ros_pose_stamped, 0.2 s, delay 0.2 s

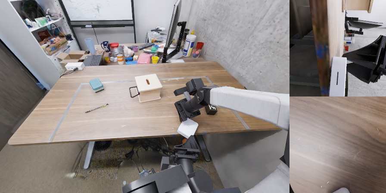R 364 -201 29, 34 12 -93, 32 -95 -1, 50. L 247 -190 21, 98 -17 -10, 10 1 99, 72. Camera 71 42 542, 69 -5 -73, -8 -100 -1
right_pose: {position: {x: 0.3636, y: -0.2015, z: 0.0290}, orientation: {x: -0.970, y: -0.158, z: -0.182, w: 0.033}}
right_gripper: {position: 0.0496}
left_pose: {position: {x: 0.2466, y: -0.1898, z: 0.0210}, orientation: {x: 0.562, y: 0.484, z: 0.424, w: 0.519}}
left_gripper: {position: 0.0715}

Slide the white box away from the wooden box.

right_pose: {position: {x: 0.3558, y: -0.1995, z: 0.0291}, orientation: {x: -0.968, y: -0.160, z: -0.188, w: 0.032}}
right_gripper: {position: 0.0502}
left_pose: {position: {x: 0.2727, y: -0.1972, z: 0.0155}, orientation: {x: 0.571, y: 0.473, z: 0.429, w: 0.516}}
left_gripper: {position: 0.0730}
